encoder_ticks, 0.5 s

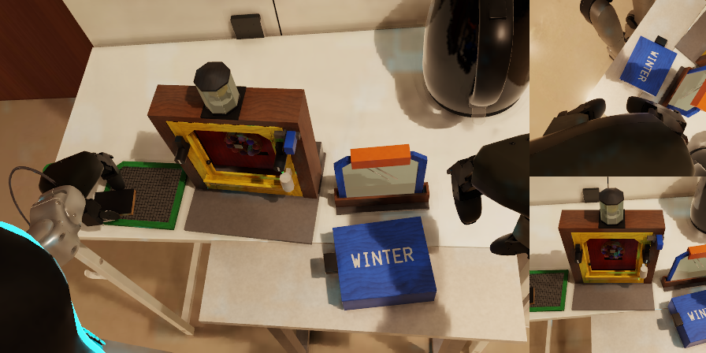R joints -40 -101 54 12 14 -40 15, 253 -266 188, -25 26 -93, 75 67 -2, 26, tips -30 66 127, -26 99 122, -56 44 54. L joints -15 46 -29 1 24 48 -5, 305 252 19, 4 -17 -98, 96 26 -1, 40, tips 8 61 132, 5 108 135, 43 41 59. Camera 22 -196 708, 44 27 -86, 21 -96 -20
1594,897,2663,2190,2202,1597,2214,26,-30,66,127,-26,99,122,-56,44,54,1883,2573,1718,2057,2323,2592,1996,40,8,61,132,5,108,135,43,41,59

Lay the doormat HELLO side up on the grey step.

1592,897,2663,2190,2202,1599,2216,34,-30,66,127,-26,99,122,-56,44,54,1898,2613,1727,1941,2335,2655,1960,0,8,61,132,5,109,135,43,41,59
